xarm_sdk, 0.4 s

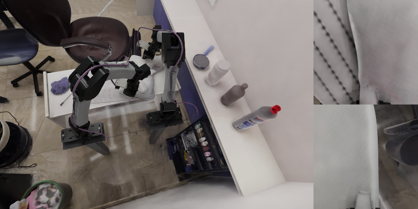R 437 -200 31, 22 43 -88, 88 -47 -1, 9. L 179 -56 26, 4 10 -99, 86 -52 -2, 9. Camera -253 6 881, 35 -22 -91, -25 -96 13
right.set_servo_cartesian([436.9, -199.9, 30.8, -179.2, -28.7, 61.8])
right.set_gripper_position(82)
left.set_servo_cartesian([178.8, -56.5, 25.7, -179.0, -6.1, 58.8])
left.set_gripper_position(89)

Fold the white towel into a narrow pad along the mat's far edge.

right.set_servo_cartesian([436.2, -202.6, 22.5, -179.1, -27.1, 61.3])
right.set_gripper_position(0)
left.set_servo_cartesian([178.8, -56.4, 23.8, -179.1, -6.1, 59.0])
left.set_gripper_position(0)
